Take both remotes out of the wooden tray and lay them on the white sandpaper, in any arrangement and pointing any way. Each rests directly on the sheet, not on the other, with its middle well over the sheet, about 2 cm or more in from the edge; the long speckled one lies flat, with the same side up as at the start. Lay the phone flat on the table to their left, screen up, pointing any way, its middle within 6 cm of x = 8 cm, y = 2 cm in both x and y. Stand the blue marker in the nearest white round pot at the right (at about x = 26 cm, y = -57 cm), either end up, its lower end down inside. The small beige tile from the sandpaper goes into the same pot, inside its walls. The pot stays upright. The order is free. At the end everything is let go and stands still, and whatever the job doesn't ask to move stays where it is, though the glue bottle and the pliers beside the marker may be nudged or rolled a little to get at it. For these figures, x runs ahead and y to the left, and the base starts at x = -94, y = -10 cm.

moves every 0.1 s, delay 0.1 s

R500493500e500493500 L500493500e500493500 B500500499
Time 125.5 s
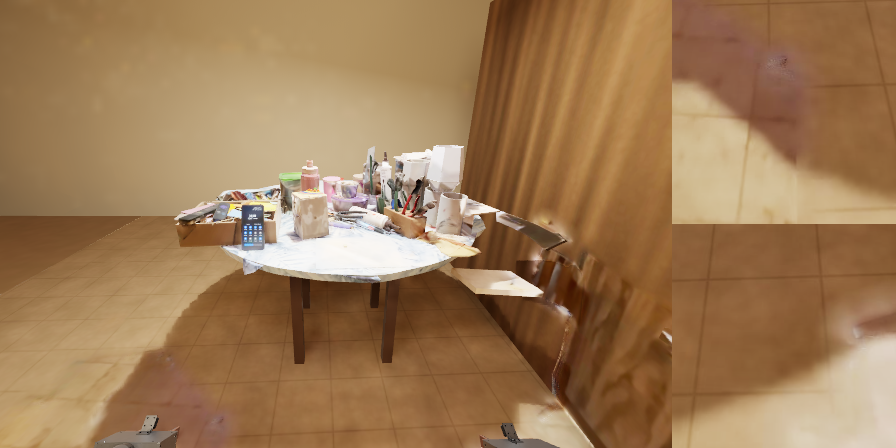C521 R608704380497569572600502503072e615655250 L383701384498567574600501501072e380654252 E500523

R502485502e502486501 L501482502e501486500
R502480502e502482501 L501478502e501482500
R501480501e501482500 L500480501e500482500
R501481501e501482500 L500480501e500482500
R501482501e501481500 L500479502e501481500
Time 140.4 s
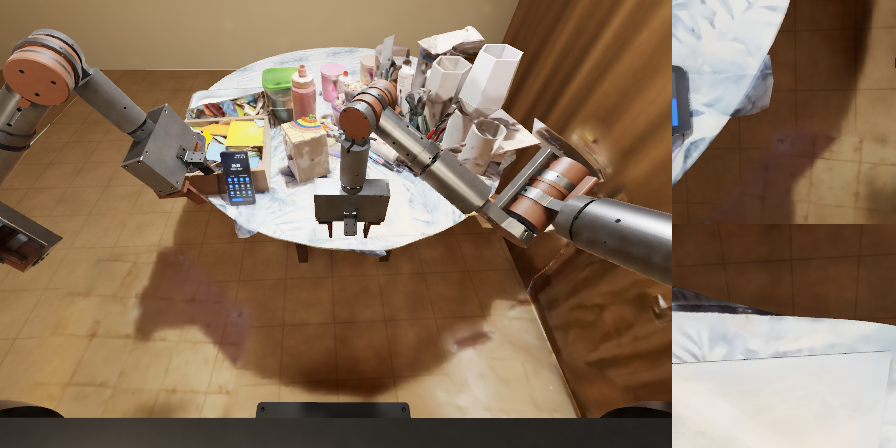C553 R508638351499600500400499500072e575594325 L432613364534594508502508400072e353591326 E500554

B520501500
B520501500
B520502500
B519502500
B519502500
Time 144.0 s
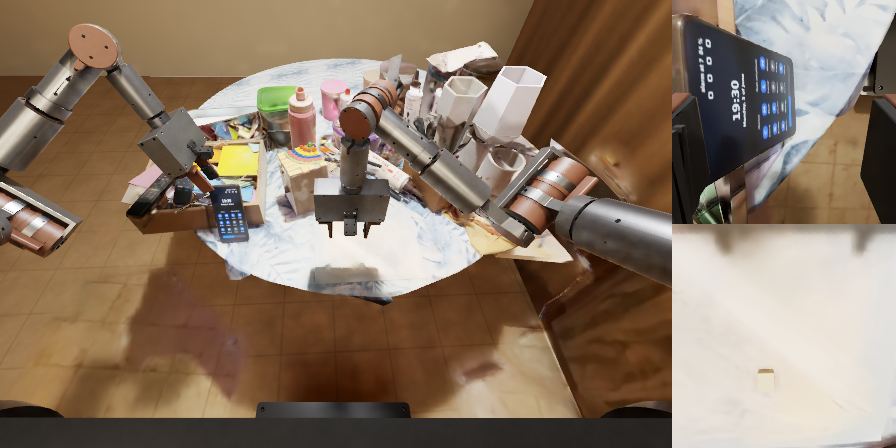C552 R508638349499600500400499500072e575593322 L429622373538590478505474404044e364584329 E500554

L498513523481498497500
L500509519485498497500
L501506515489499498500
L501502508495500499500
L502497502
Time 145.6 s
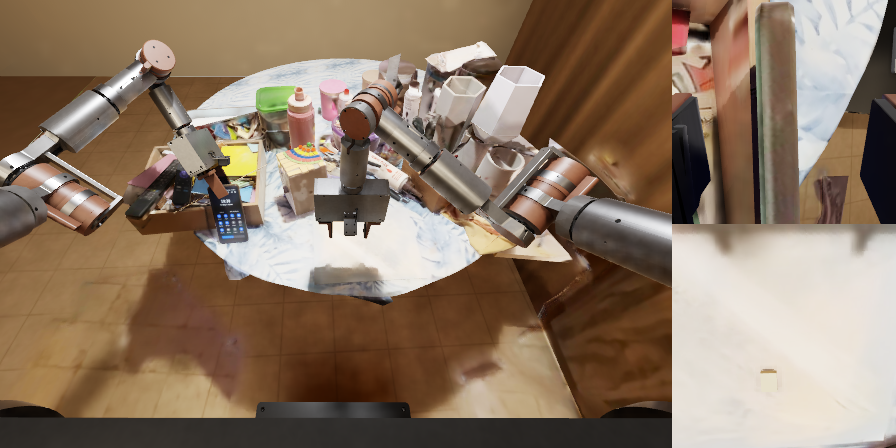C552 R508638349499600500400499500072e575593322 L432635377542580458506451413044e378581335 E500554

hold
hold
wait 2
L500500500500500500492
L500500500500500500492
L500500500500500500484
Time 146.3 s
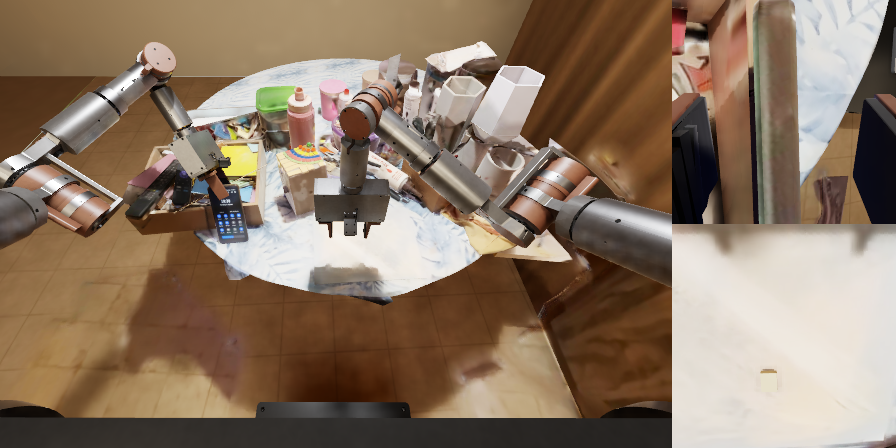C552 R508638349499600500400499500072e575593322 L432635377542580458506451413038e378582334 E500554

L500500500500500500484
L500499500500500500484
L500500500500500500485
L500500500500500500488
L500500500500500500491
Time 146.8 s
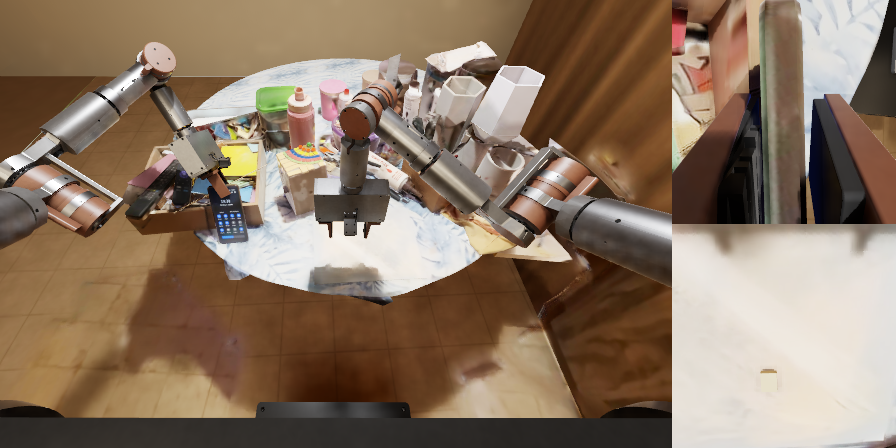C552 R508638349499600500400499500072e575593322 L432635377542580458506451413009e378582334 E500554

L500499500500500500493
L500499500500500500495
L499500500500500500495
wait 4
L500489492
L501478485
L505485480497491496492
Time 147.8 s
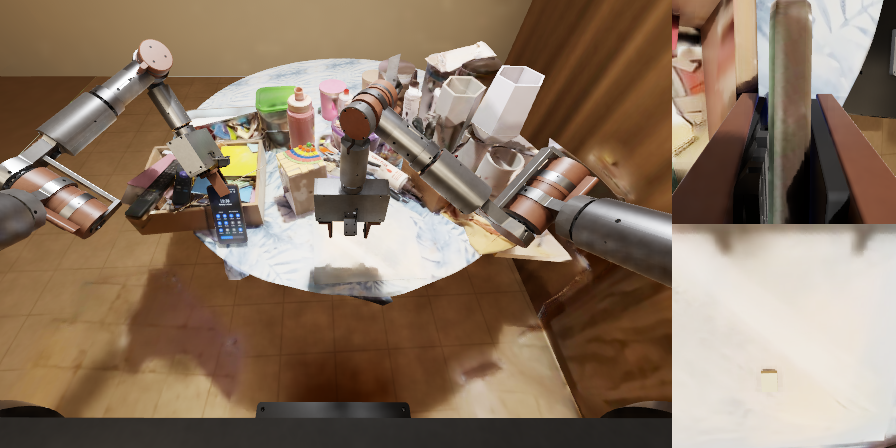C552 R508638349499600500400499500072e575593322 L433630374542580458507451413009e374586332 E500554

L510494477493482493492
L511504476490478492492
L513508477490476491492
L513512479490475490492
L512513481490475490492
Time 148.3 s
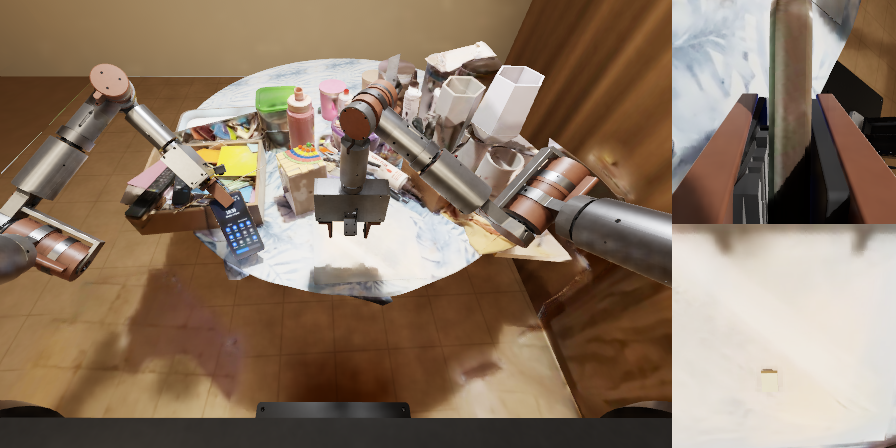C552 R508638349499600500400499500072e575593322 L440631363569566470531435431009e362605317 E500554

L512514485489475491492
L511515489489475491492
L511516494490475490492
L512517497490475490492
L511518498489475491492
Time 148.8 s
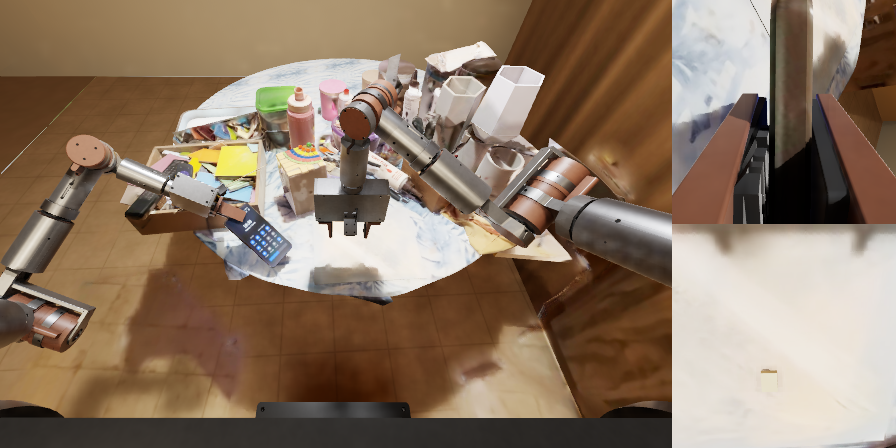C552 R508638349499600500400499500072e575593322 L446638360587548498544418464009e359627292 E500554

L511518498489475491492
L511516498490478491492
L510514498492481492492
L507513499495487495492
L504514498496493497492
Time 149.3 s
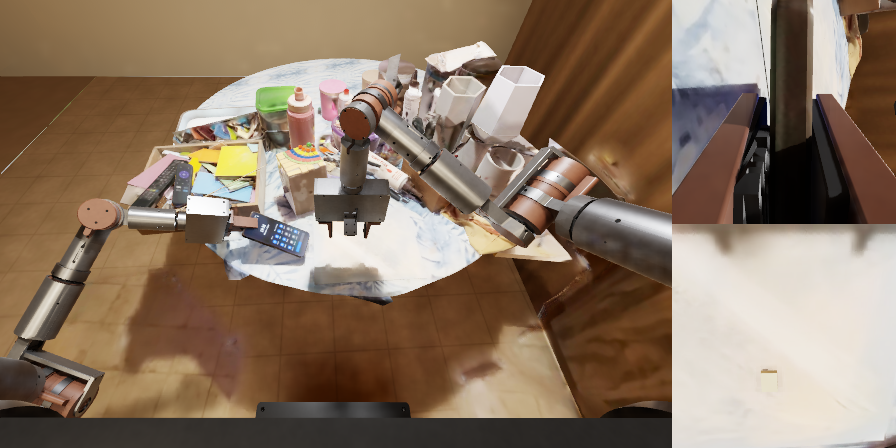C552 R508638349499600500400499500072e575593322 L452647359589538524541409493009e366640271 E500554

L501514499498497498492
L501514499
L500508500
hold
hold
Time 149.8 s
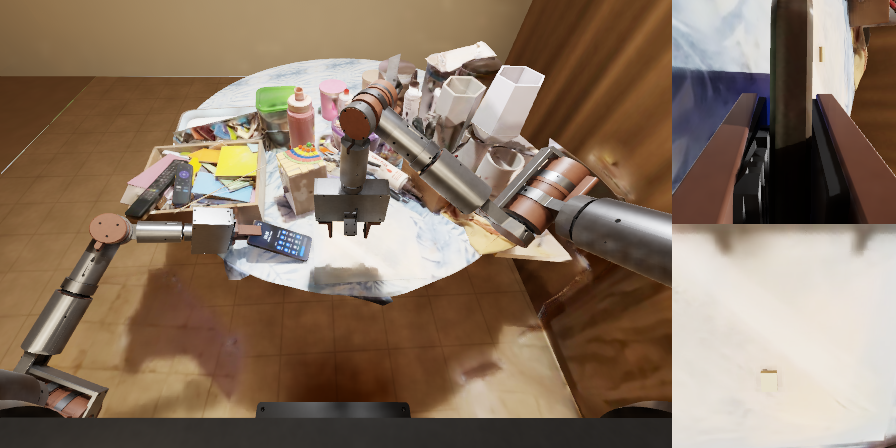C552 R508638349499600500400499500072e575593322 L452652359589537526539408496009e369642267 E500554

hold
R501505507500499500461 L500500500500500500540
R503510515500499500461 L501500500500500500540
R505516523500500499480 L501500500500500500540
R506520528500499499500 L500501500500500500525
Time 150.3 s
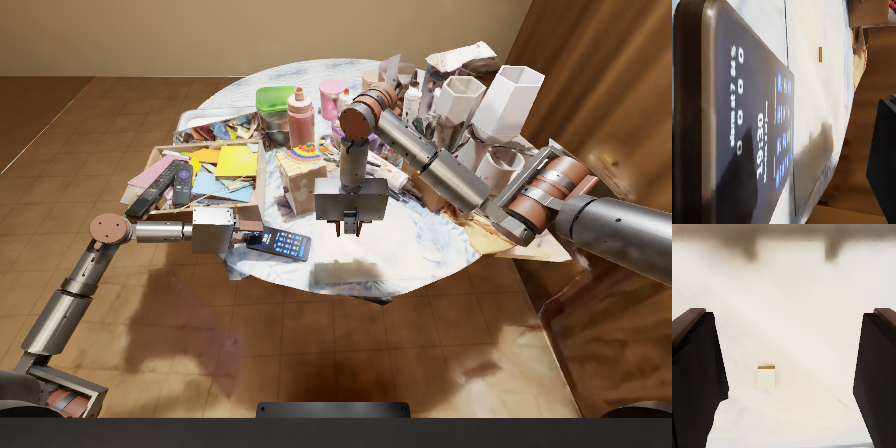C552 R508642354500600500400500499036e575592323 L452652359589537526539408496059e369642267 E500554

R506521529 L500501500500500501513
R506521529 L500501500
R505517524499499500500 L500503500501500507500
R504513519 L499504500502500513500
R501506510 L495504500502500516500
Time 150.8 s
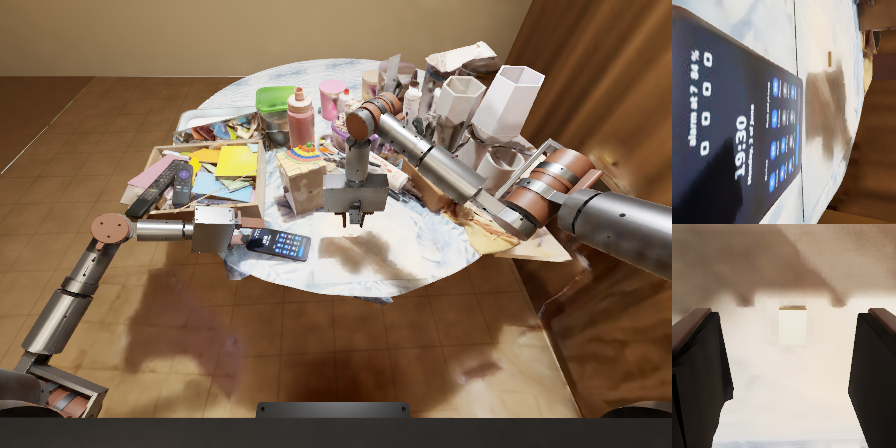C552 R512652368501600499400501497035e574590324 L452652360585545528548412495072e368642268 E500554

R500501502 L492504501502500517500
L488495502502500513500
L485486502502500509500
L488479502501500505500
L493474502
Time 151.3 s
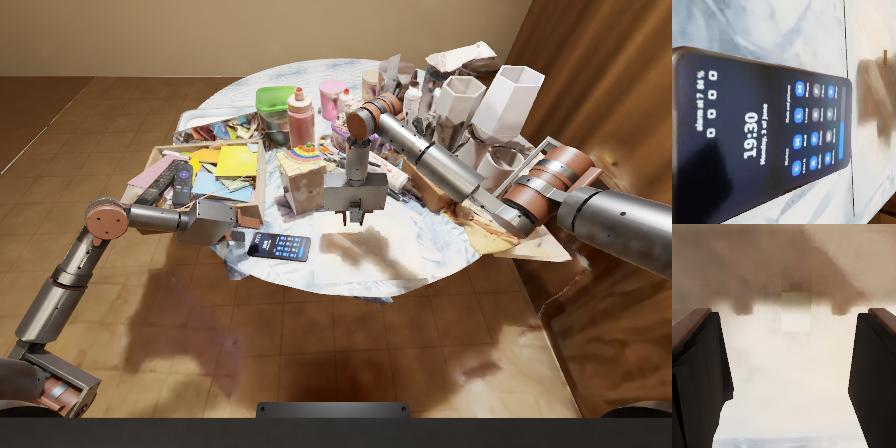C552 R512653369501600499400501498034e574589324 L445649360574561529565425493072e366639274 E500554

L497483502
L500495501
hold
hold
R499508501
R498516501501501500500
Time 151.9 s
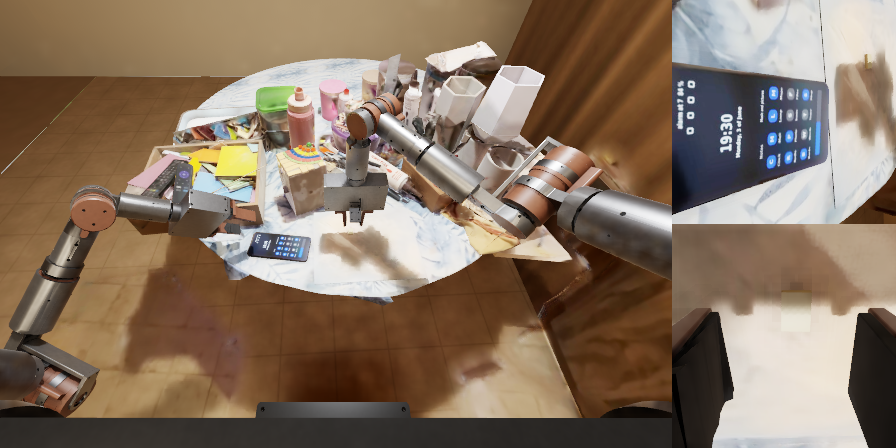C552 R512653369500600500400500497034e573589323 L445644361574561529565425492072e365638277 E500554

R498518500
R498517500
R499512500500501500500
R500508499
R500507499
